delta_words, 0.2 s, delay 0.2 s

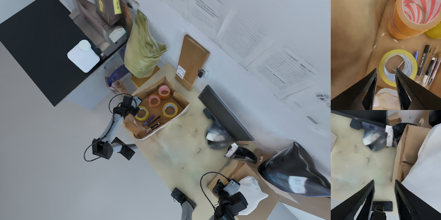R 332 929 -244, 28 88 39, 81 1 -59, 43. L -233 1116 256, 24 92 30, 80 -1 -60, 41. Camera 1235, 0 98 21, 100 0 0

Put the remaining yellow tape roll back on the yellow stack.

R right 0 tipaway 0 open 1 L left 3 down 14 away 6 tipaway 2 cw 1 tipright 1 open 1
